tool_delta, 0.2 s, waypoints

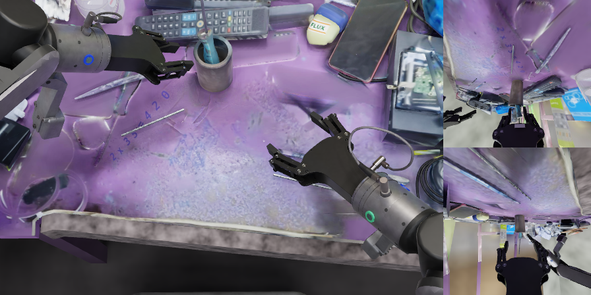R 111 717 243, -53 50 69, -80 0 -60, 69. L -58 728 369, 67 68 30, -51 13 85, 32. Camera 851, 1 95 30, 100 -1 0

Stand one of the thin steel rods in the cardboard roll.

R500500500500500500501 L509497492499506502501
